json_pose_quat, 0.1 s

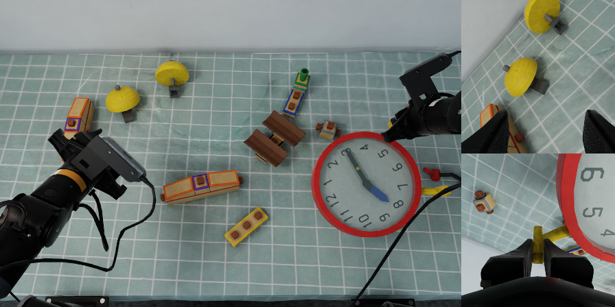R 364 -326 167, 42 8 -90, -44 89 -13, 12. L 293 221 200, 78 -15 -61, -53 -68 -51, 45. Camera -7 -3 852, 40 0 -92, 1 -100 0
{"right": {"position": [0.364, -0.326, 0.167], "rotation": [0.221, -0.237, 0.946, -0.013], "gripper": 0.012}, "left": {"position": [0.293, 0.221, 0.200], "rotation": [0.110, -0.809, 0.385, -0.430], "gripper": 0.045}}

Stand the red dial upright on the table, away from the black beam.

{"right": {"position": [0.378, -0.303, 0.209], "rotation": [0.283, -0.257, 0.924, -0.010], "gripper": 0.000}, "left": {"position": [0.325, 0.201, 0.232], "rotation": [0.194, -0.696, 0.499, -0.479]}}
